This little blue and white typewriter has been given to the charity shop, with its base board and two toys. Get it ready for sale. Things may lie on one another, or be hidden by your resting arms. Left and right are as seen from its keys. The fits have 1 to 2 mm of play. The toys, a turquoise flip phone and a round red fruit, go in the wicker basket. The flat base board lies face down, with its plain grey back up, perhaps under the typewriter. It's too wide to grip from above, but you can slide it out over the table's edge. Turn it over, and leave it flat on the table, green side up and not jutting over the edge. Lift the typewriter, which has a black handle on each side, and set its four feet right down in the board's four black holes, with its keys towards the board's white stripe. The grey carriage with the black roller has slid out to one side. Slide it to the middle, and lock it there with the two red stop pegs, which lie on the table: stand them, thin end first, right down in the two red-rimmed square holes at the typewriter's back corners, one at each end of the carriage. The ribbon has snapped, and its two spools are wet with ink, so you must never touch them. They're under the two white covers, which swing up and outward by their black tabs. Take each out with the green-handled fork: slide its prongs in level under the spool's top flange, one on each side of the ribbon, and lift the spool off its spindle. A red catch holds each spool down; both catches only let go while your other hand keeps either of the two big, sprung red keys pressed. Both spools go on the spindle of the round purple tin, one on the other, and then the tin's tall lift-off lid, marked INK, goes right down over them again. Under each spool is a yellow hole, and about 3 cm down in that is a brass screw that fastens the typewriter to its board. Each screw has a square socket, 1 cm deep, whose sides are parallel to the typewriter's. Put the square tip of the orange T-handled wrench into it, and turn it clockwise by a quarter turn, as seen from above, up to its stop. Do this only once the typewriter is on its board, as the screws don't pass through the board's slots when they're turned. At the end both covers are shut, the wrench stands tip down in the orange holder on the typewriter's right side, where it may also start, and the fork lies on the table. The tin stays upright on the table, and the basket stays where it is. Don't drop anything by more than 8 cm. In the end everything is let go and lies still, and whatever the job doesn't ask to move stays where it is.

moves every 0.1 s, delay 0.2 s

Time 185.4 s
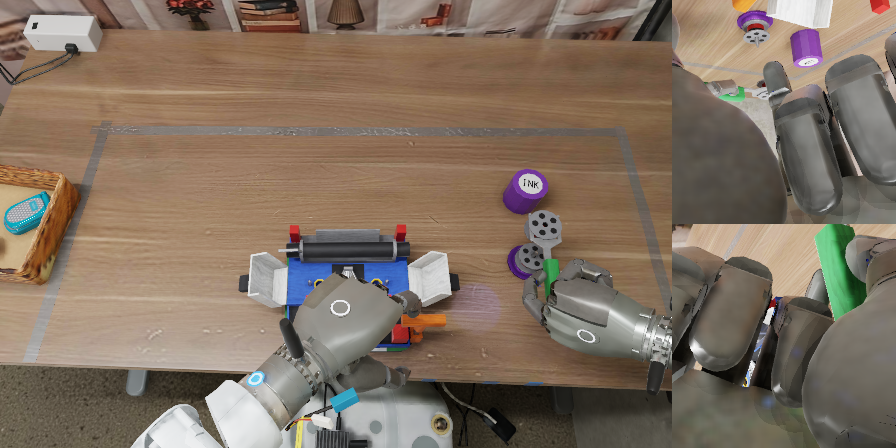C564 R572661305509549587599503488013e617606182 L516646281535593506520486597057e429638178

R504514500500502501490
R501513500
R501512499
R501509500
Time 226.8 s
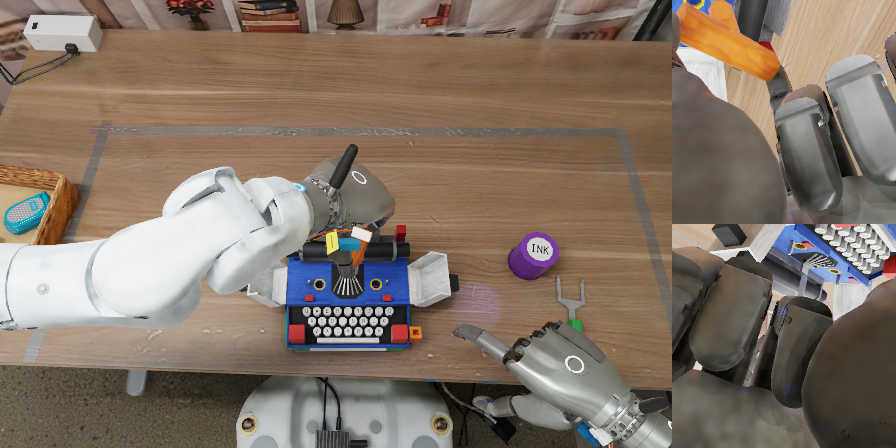C564 R542662276460588527528540413077e602613161 L504649312484599497538509592057e399579268

L514502492499483499490
L512503493499485500490
L509502495499491500490
L506503498500495500490e516508505
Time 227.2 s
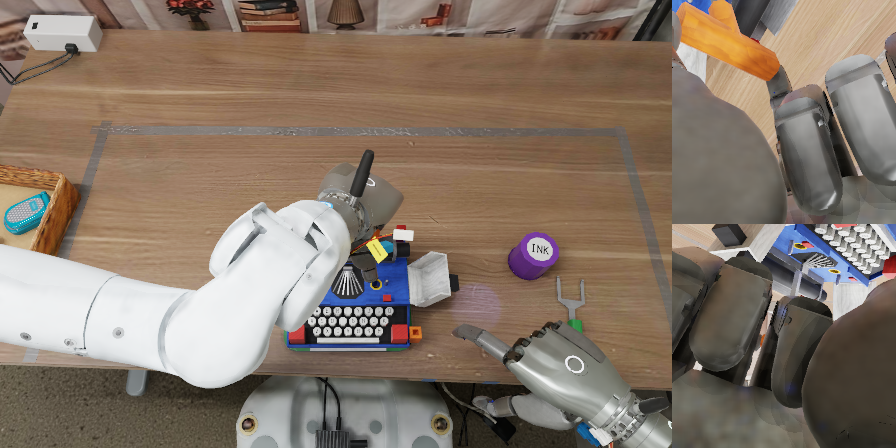C564 R542662276460588527528540413077e602613161 L508649311486599492512509599057e411583274

L504506499500494500490e514510503
L504510496498494500490
L504508497499496500490
L502506498e504517496
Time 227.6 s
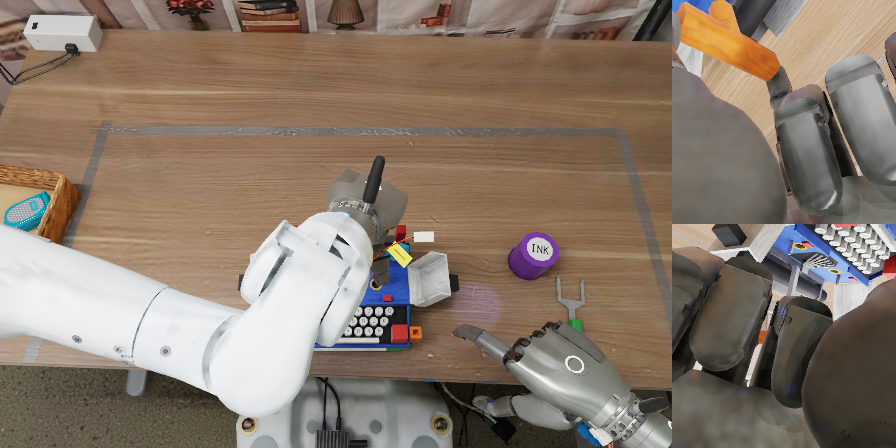C564 R542662276460588527528540413077e602613161 L510650311486599492504509600057e417586277

L501503498
hold
hold
hold
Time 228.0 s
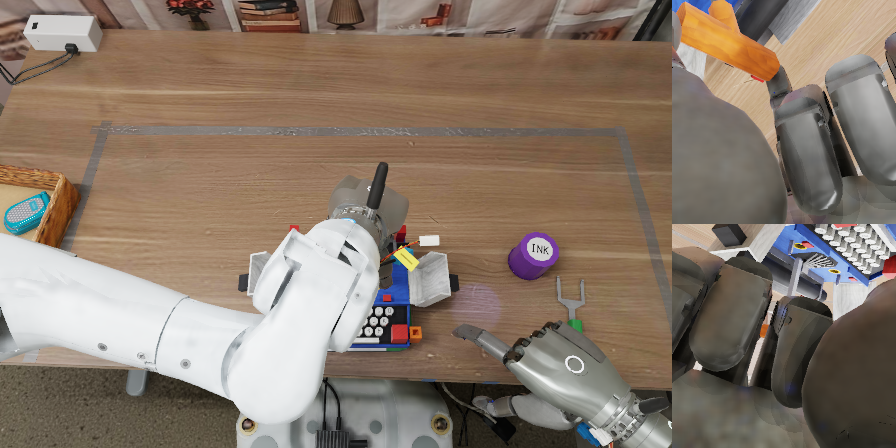C564 R542662276460588527528540413077e602613161 L510652310486599491502509600057e419591276

hold
L502504499500500499490
L502507498500501498490
L501508498
L499504499
Le498506497
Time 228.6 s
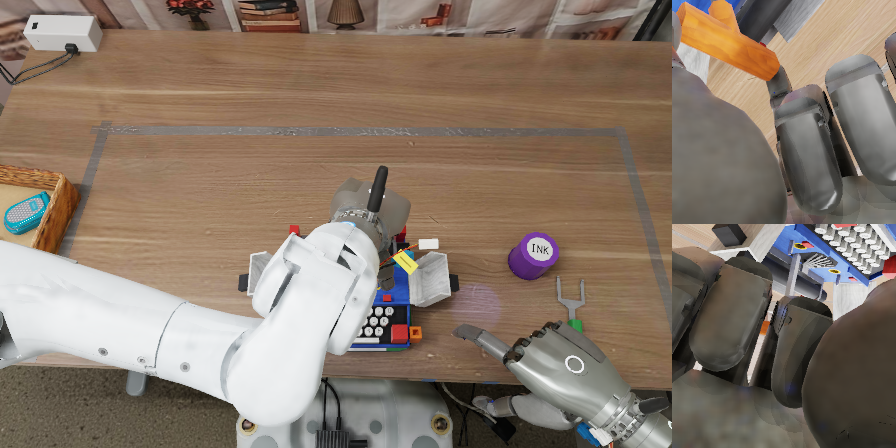C564 R542662276460588527528540413077e602613161 L511653310488599491504509600057e419593275

L500503501e498509495
L500507500
L499506499
L499505500
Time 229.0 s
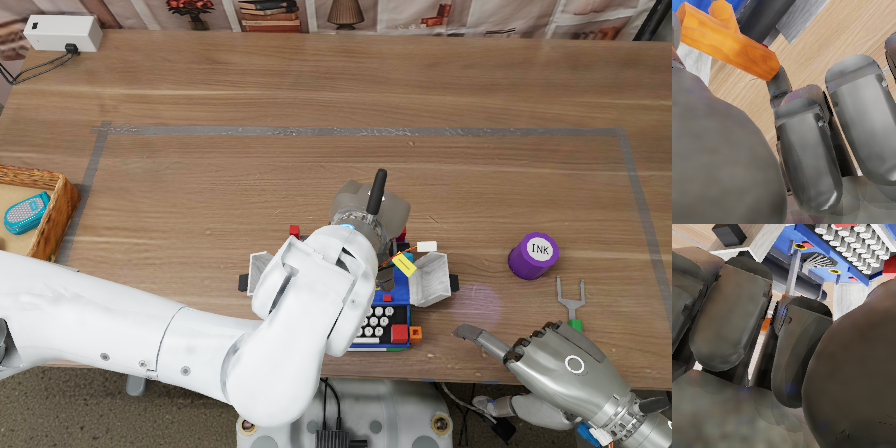C564 R542662276460588527528540413077e602613161 L511655310488599491504509599057e418595274

L500506501
L499505500e498512493
L499503500e498510494
L499502500
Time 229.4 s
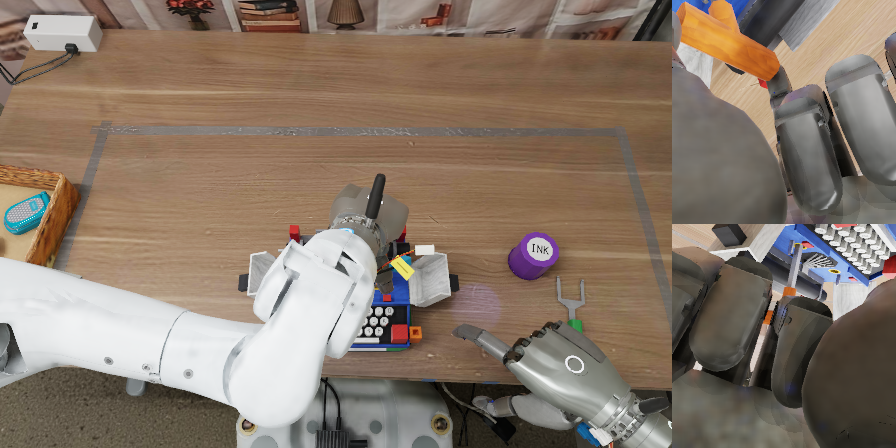C564 R542662276460588527528540413077e602613161 L511656310488599492504509600057e418597273

hold
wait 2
L500504500
L500508500
L500510500
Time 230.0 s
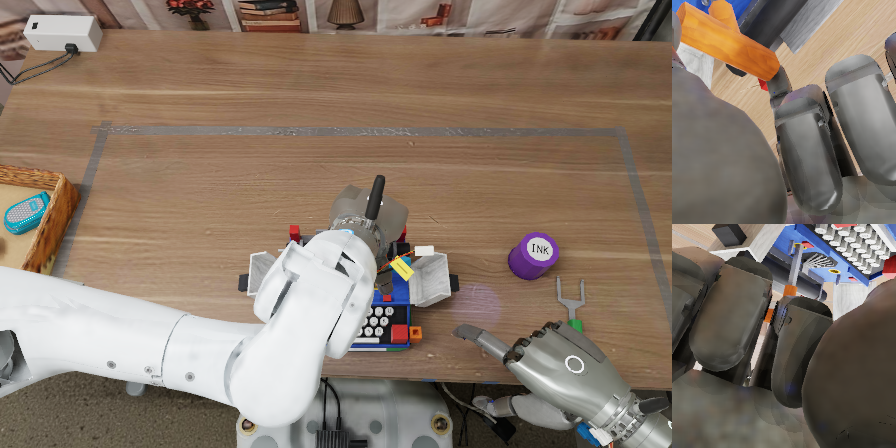C564 R542662276460588527528540413077e602613161 L511657310488599491504509600057e418600271

L500510499e498514491
L499508499e498514491
L499508499
L499506500
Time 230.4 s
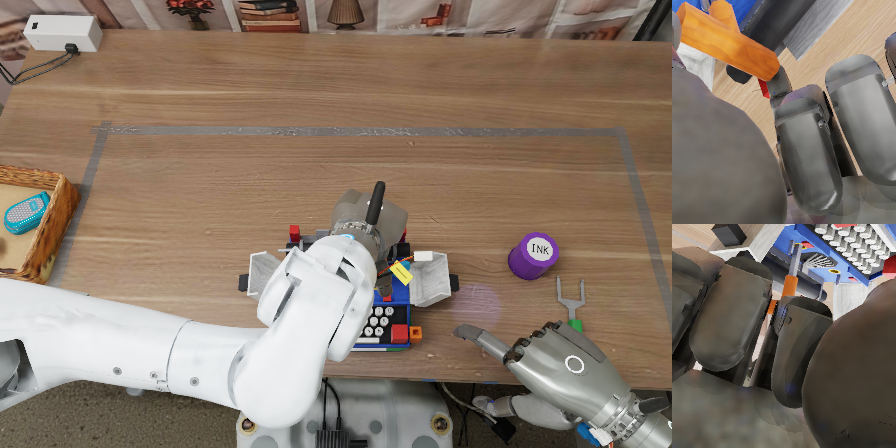C564 R542662276460588527528540413077e602613161 L511661310488599491504509600057e418603269

L500505500
L500506500
L500504500e499509493
L500502499e499508494
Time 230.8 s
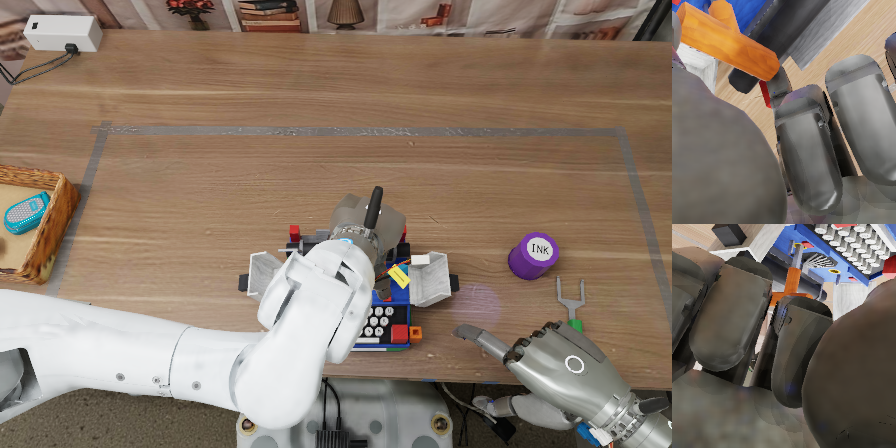C564 R542662276460588527528540413077e602613161 L511663310488599491503509600057e417606268

hold
hold
hold
L500502500
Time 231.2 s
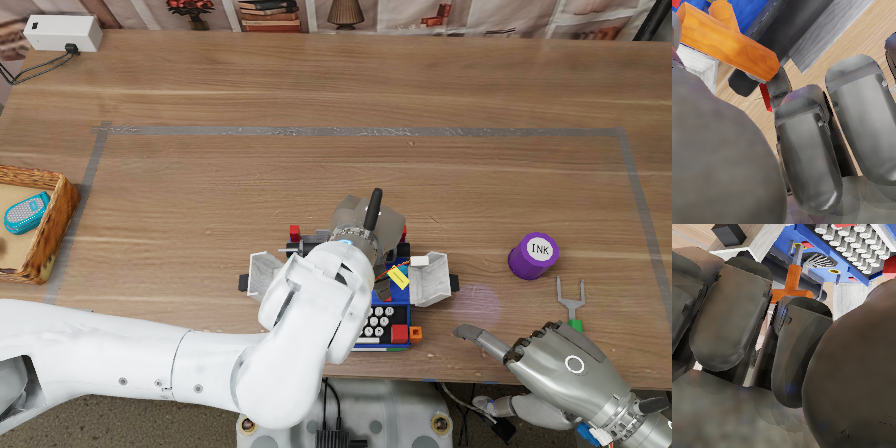C564 R542662276460588527528540413077e602613161 L511663310488599491503509600057e416607266

L500504500500502500490
L500504500500510500490
L499501501500517500490
L498500502500518500490
L497500502500518500490
L497500502500519500490
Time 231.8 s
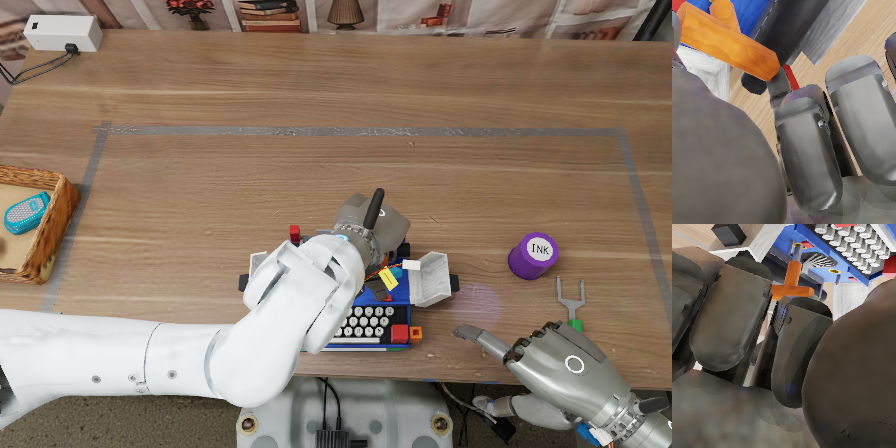C564 R542662276460588527528540413077e602613161 L511664310487599494524509597056e410606263

L497500502500519500490
L497500503500519500490
L497500503500519500490
L497500504500519501490
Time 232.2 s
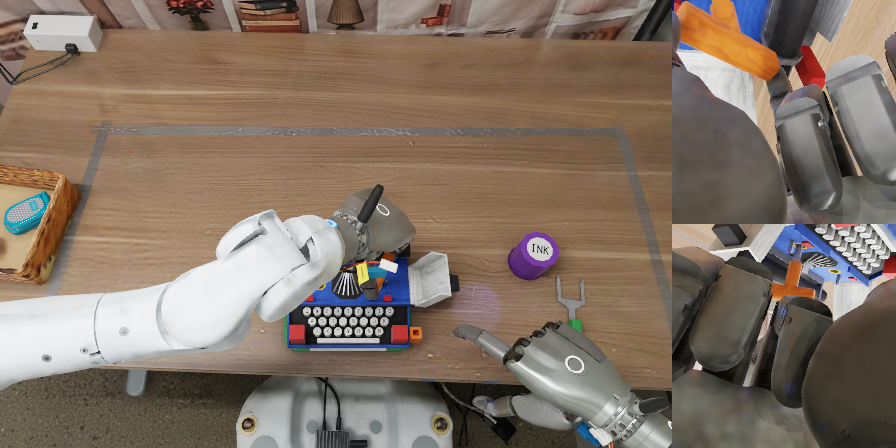C564 R542662276460588527528540413077e602613161 L511664310486599498550509586056e403600262

L497500504501519501490
L497500504501519500490e502492506
L498500505500519500490
L498500505500518501490
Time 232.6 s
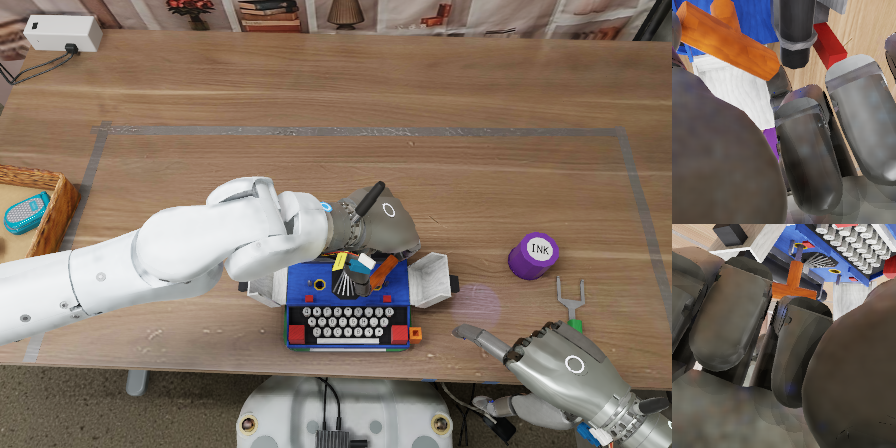C564 R542662276460588527528540413077e602613161 L511664310486599502573508568056e401595264

L499501505501518501490
L499501505501519501490
L499500505500519501490
L499501505500519501490
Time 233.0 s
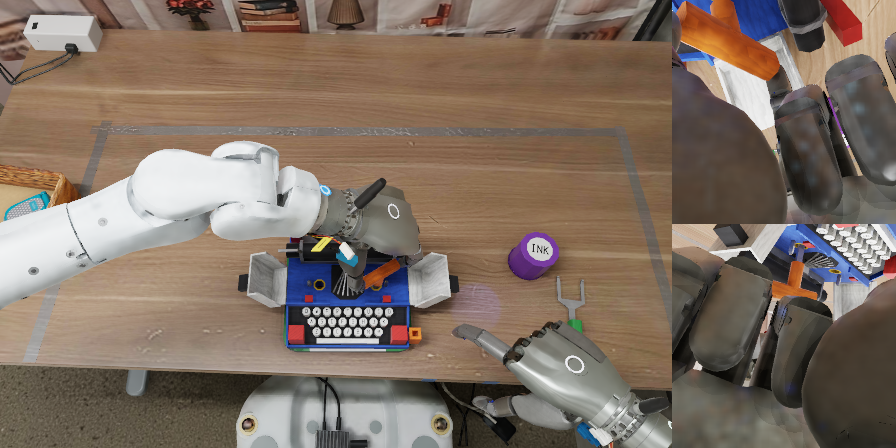C564 R542662276460588527528540413077e602613161 L511664311487599506589509545056e406592269

L500501505501519500490
L500501505501519500490
L501500505500519501490
L501500505500518501490
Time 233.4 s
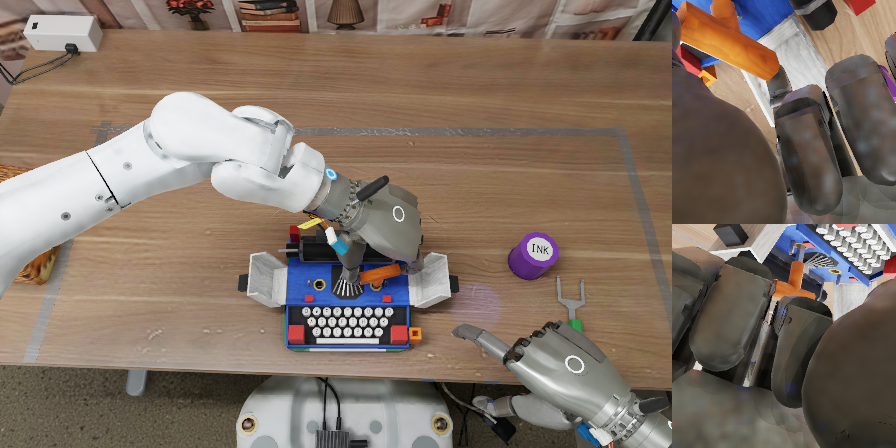C564 R542662276460588527528540413077e602613161 L511664311490599509598508518056e416588275

L501500505501518501490
L502500504501519501490
L502500505500519501490
L502500504500510500490
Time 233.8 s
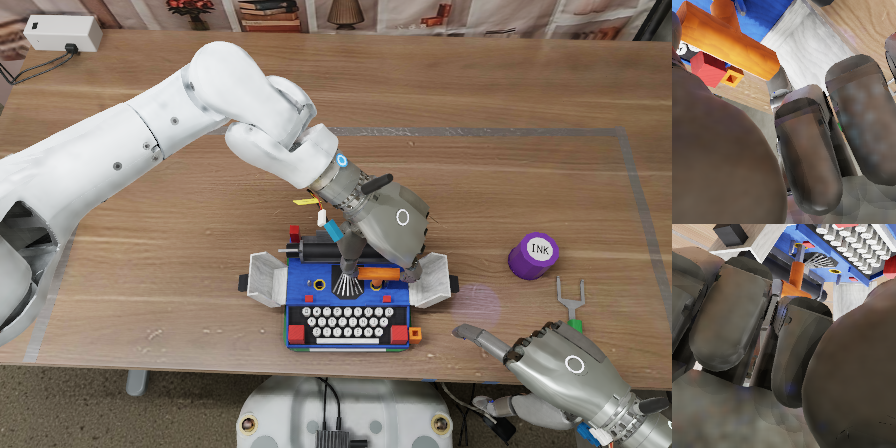C564 R542662276460588527528540413078e602613161 L511664311493599512599509489056e429584281

L501500503e507491503
Le500493502
hold
hold
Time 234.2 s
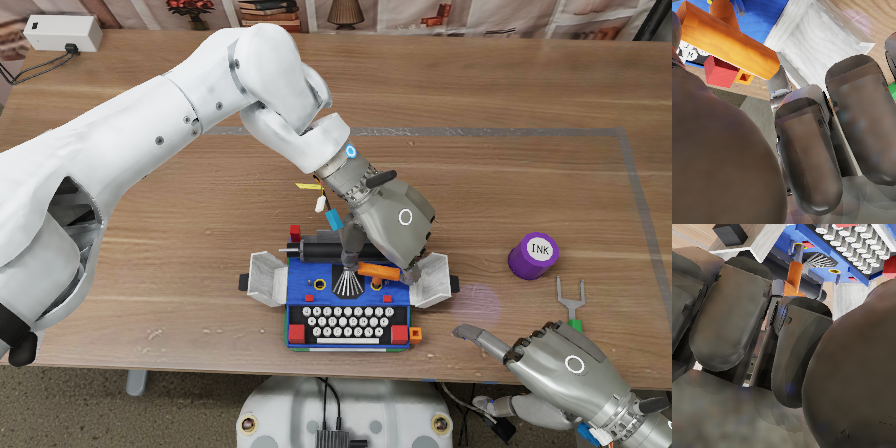C564 R542662276460588527528540413078e602613161 L512664312494599512598508480056e437581283

hold
hold
R504502495495501505500 L500501501501495501490
R508505491490502510500 L499500500501490501490
R512511488488502511500 L498500500500488500490
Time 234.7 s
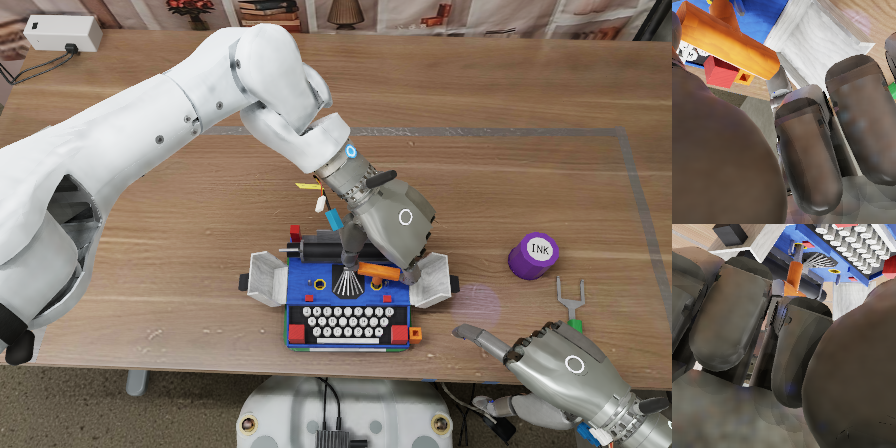C564 R542661276457587525526539412078e602612161 L512664312493599513598509483056e435581283

R512512487488502511500 L498500500500488499490e472497495
R511511487488502511500 L498495500501493500490e481488499
R511511487488502511500 L497489499
R507509491493500506500 L498477499
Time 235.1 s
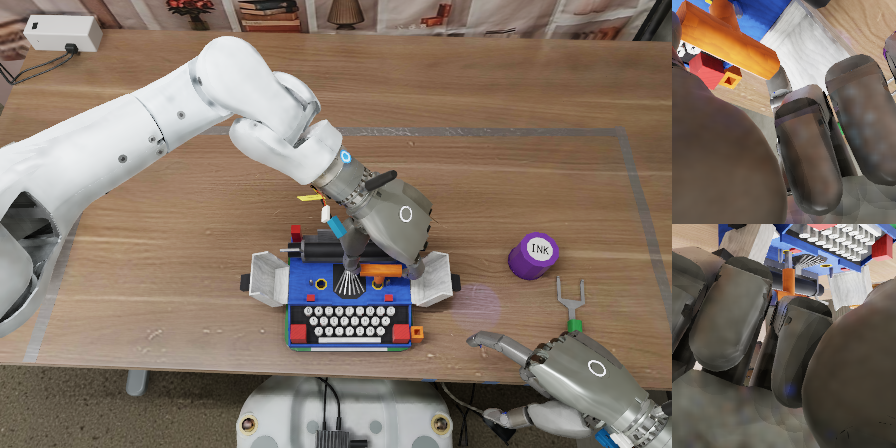C564 R547664272443581514517528405078e605610162 L512663312492599512600509498056e427581281

R502507495 L498468500
L505468494
L510473487
L516486477
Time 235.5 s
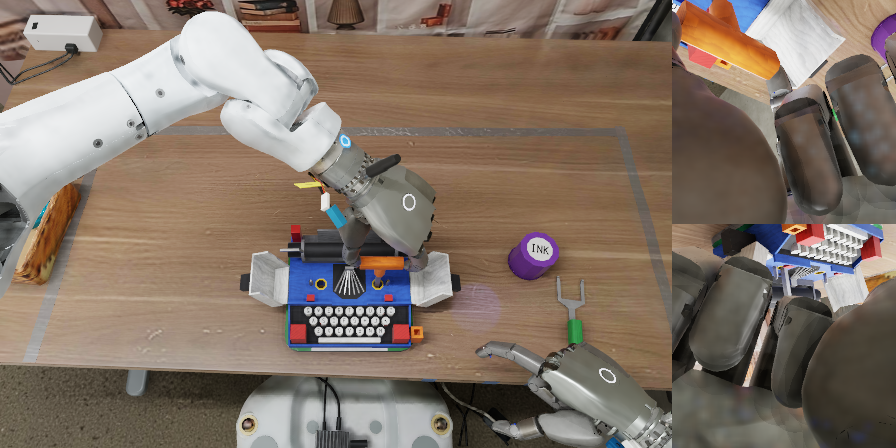C564 R549666269439579509516523404078e607609164 L512652311491599513600509498056e424576282

L519495473500500500490
L514500477e496496499
L511503481e498498500
L510505484
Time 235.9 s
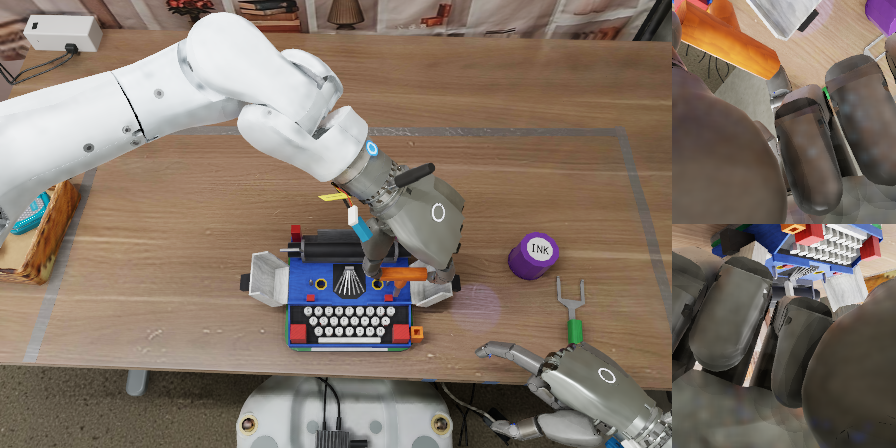C564 R549666269439579509516523404078e607609164 L519648303491599513600509498056e422573281

L511506483
L509506485
L505503490
L504504492
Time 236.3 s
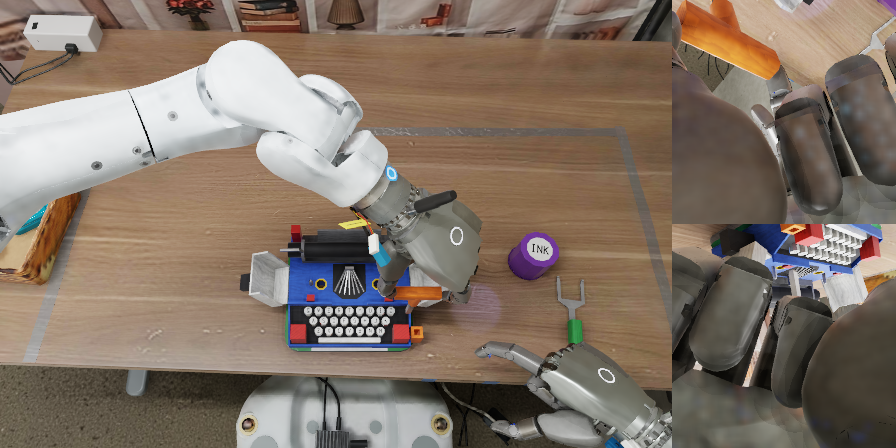C564 R549666269439579509516523404078e607609164 L523650298491599513600509499056e422573281

L504506494
L504508493
L503507493
L503506493
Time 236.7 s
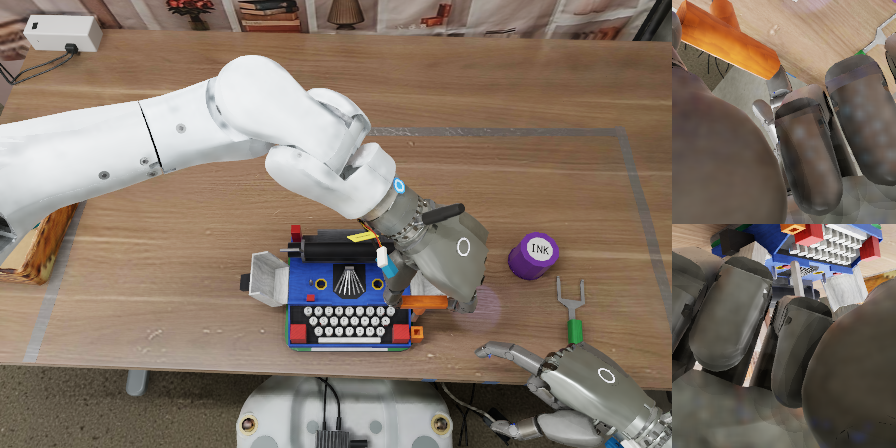C564 R549666269439579509516523404078e607609164 L525652296491599513600509499056e423575281

L504506493
L503505494
L501503496
L500501498
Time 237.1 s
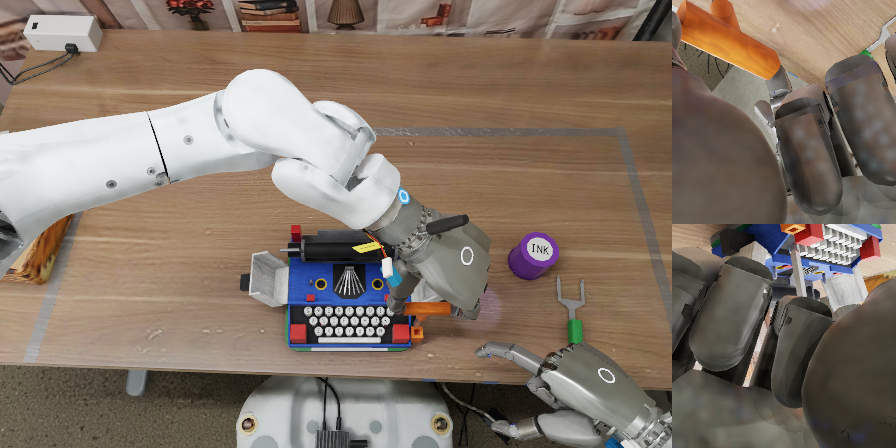C564 R549666269439579509516523404078e607609164 L526654294491599513600509499056e423576281

L500501498
L500501498
L500501498
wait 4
L502504499499499499490
L503507499498498499490
L501507500
L501504501
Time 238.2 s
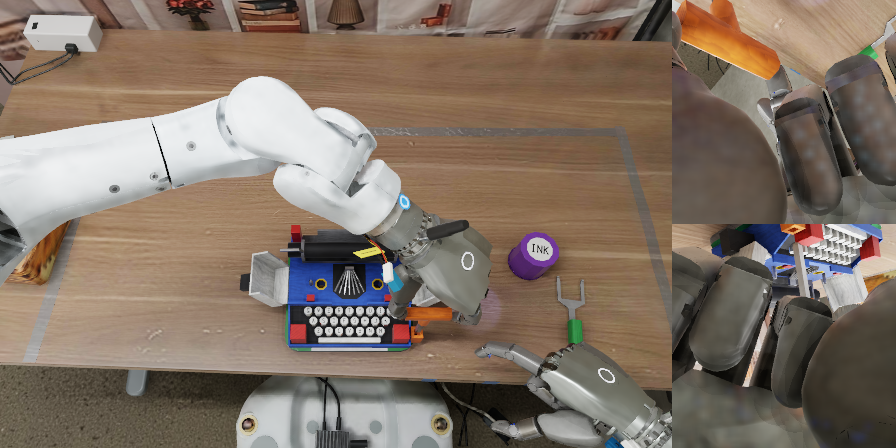C564 R549666269439579509516523404078e607609164 L526656293492599511600508499056e423577281

hold
L500503501
L500506501
L500505501
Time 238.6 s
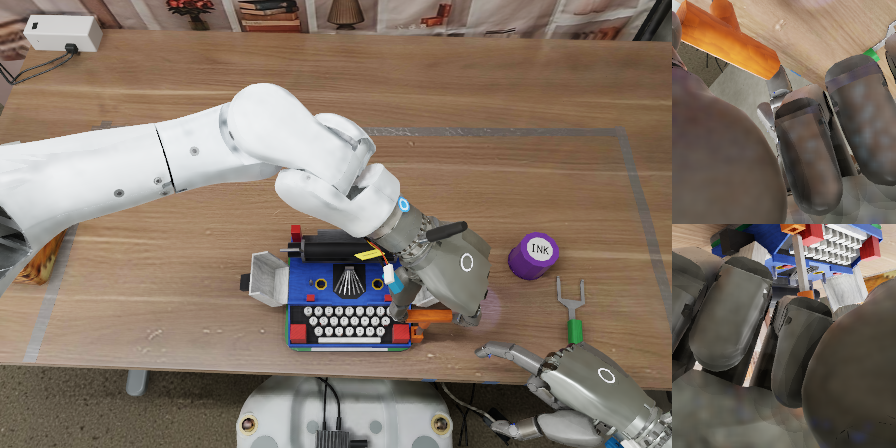C564 R549666269439579509516523404078e607609164 L526657293492599511600508500056e423578281

L500505501
L500506501
L500506501
L499505501
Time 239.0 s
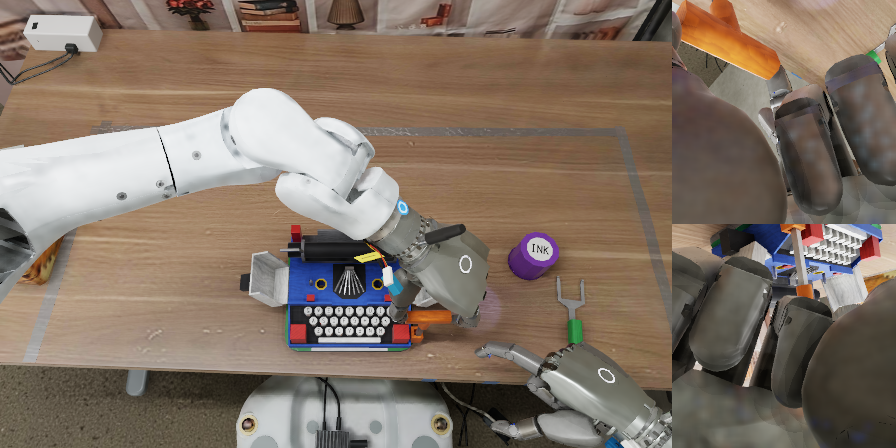C564 R549666269439579509516523404078e607609164 L527658293492599511600508500056e424579281

L498505501
L498505501
L498505501
L498505501
L498505501
L498505501
L498505501
L498505501
L498505501
L498505501
L498505501
L498505500
L498498500
L498491501
L498492501
L499495503
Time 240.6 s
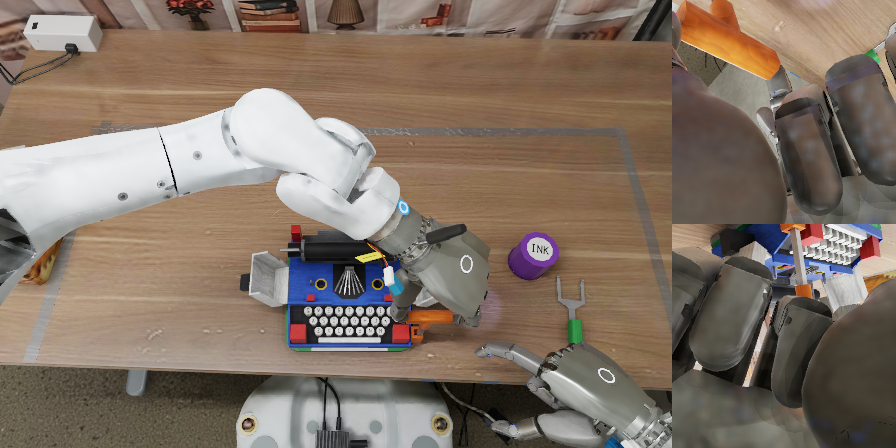C564 R549666269439579509516523404078e607609164 L527657293492599510600508500056e424579281

L499499502
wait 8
L500503500
L500507500
L500506499
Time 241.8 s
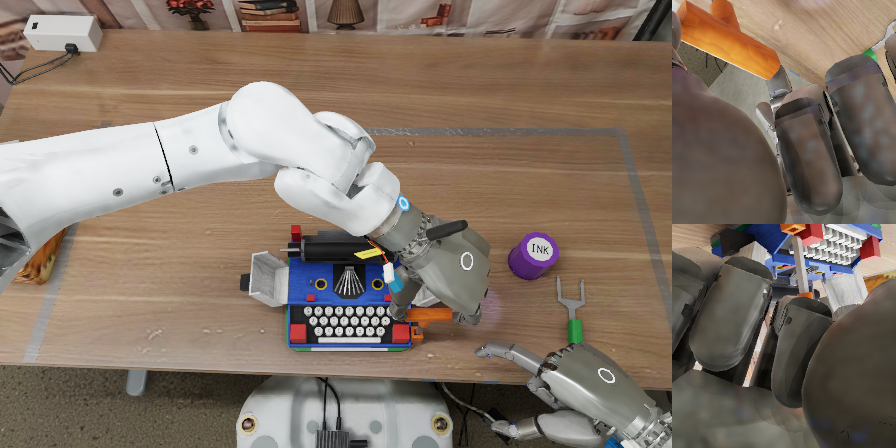C564 R549666269439579509516523404078e607609164 L526656294491599511600509500056e423578281

L501506498
L501507498
L501506498
L501503498
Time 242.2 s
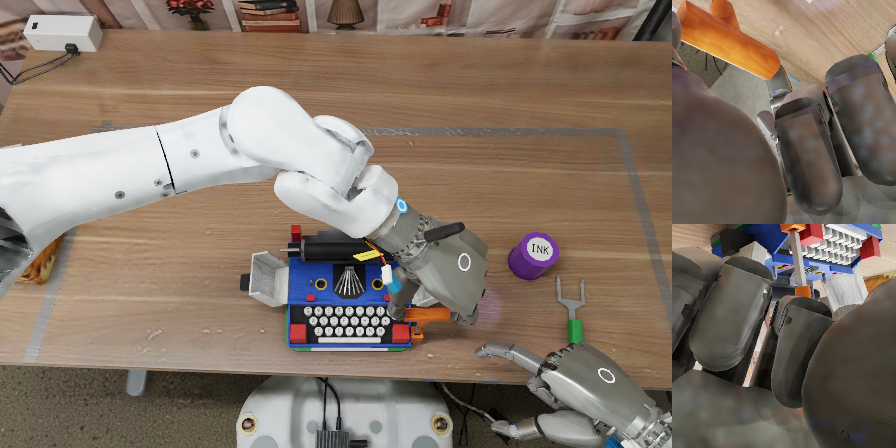C564 R549666269439579509516523404078e607609164 L526658294492599511600508500056e423579281

L501502499
L501502499
L501502498
hold
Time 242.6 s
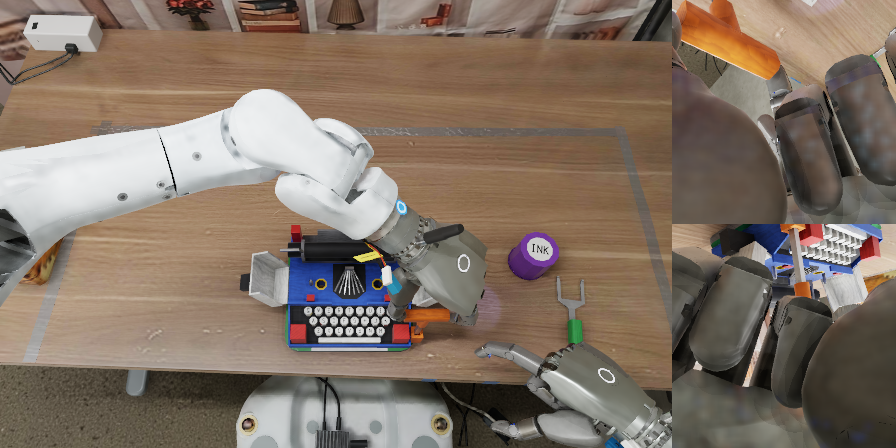C564 R549666269439579509516523404078e607609164 L526659294492599511600508500056e424579281

hold
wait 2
L500503500
L500506500
L499508500
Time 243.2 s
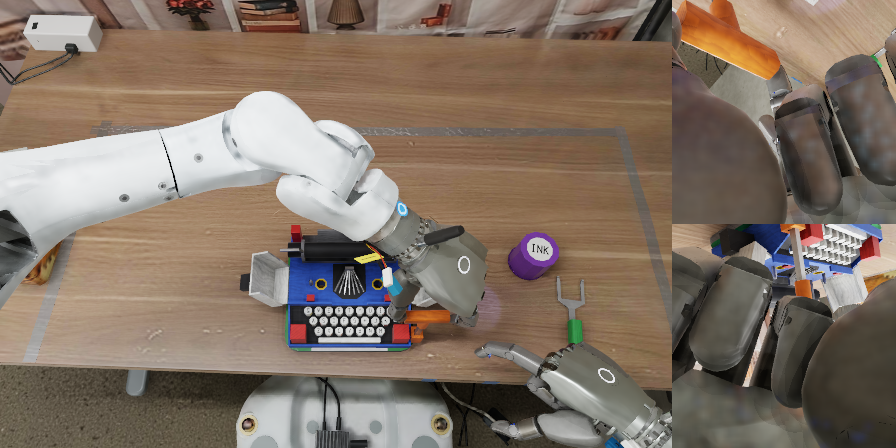C564 R549666269439579509516523404078e607609164 L527660294492599511600508500056e424580281

L499508500
L500508500
L500506500
L500503500500500500522
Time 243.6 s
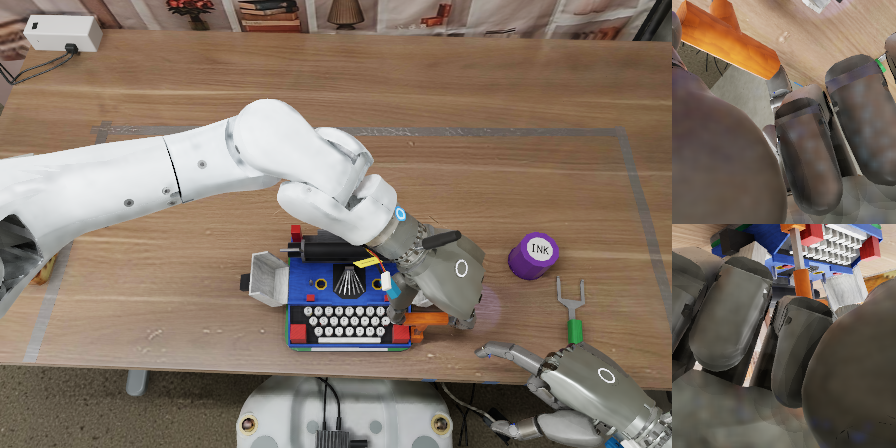C564 R549666269439579509516523404078e607609164 L526663294492599511600508500056e424581281

L500501500500500500522
L500500500500500500512
hold
hold
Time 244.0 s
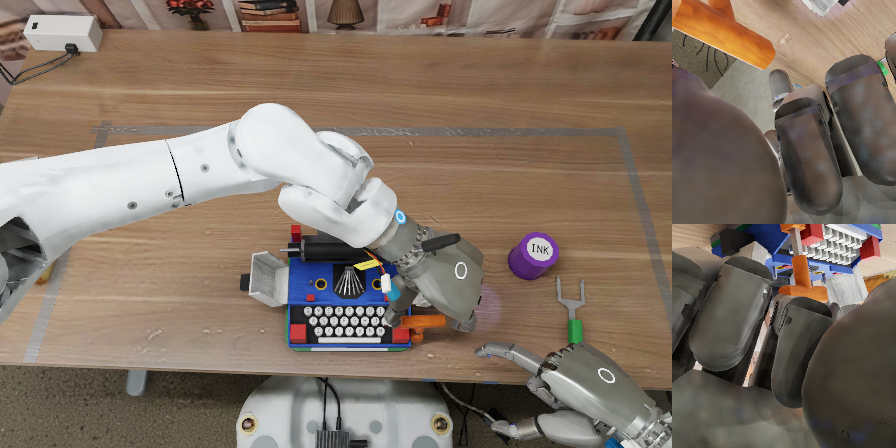C564 R549666269439579509516523404078e607609164 L526663294492599511600508500071e424582280

hold
hold
hold
hold
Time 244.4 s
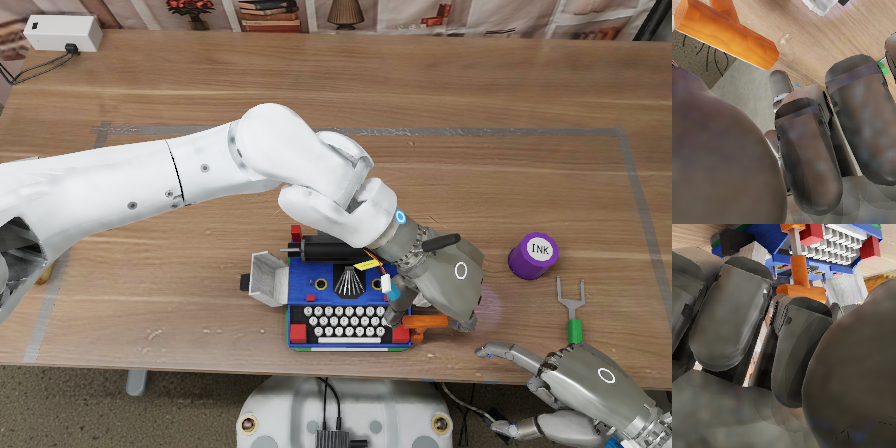C564 R549666269439579509516523404078e607609164 L526663294492599511600508500072e423581280

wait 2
L497489500500498499500
L495477499499496498500
L488477502497493495468
L482484505496490493468
L474494507494486493490
L471498506492485492500
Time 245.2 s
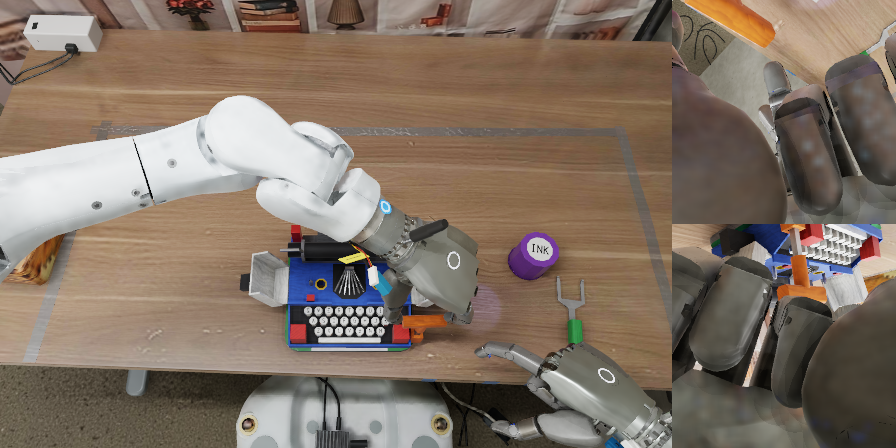C564 R549666269439579509516523404078e607609164 L522656294497600506600503509040e415580277

L469500506492484491500
L469501506493484491500
L470501505493484491500
L470501505492484491500
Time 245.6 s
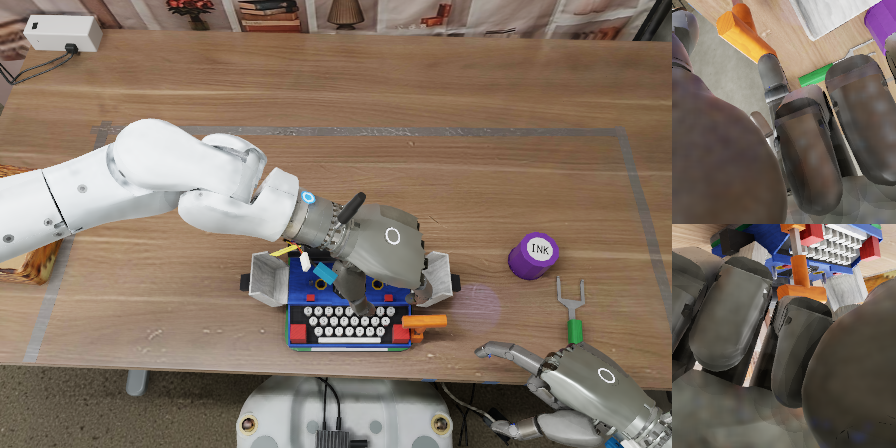C564 R549666269439579509516523404078e607609164 L511656297509600496595493531040e400583267

L469501506492484492500
L469501507493484492500
L470500506493484492500
L469501505492484492500
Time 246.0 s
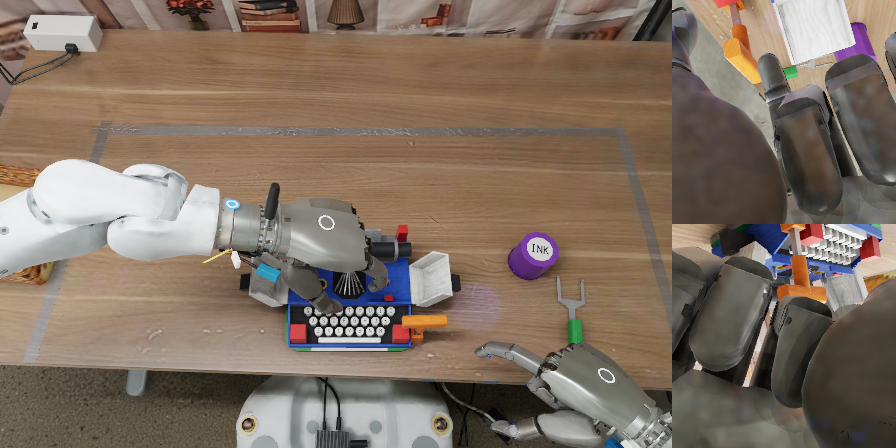C564 R549666269439579509516523404078e607609164 L499655299523597489584486552040e388584255

L469502505492484491500e484503470
L469503505492484491500e486503471
L469503506492484492500
L469502506493485492500
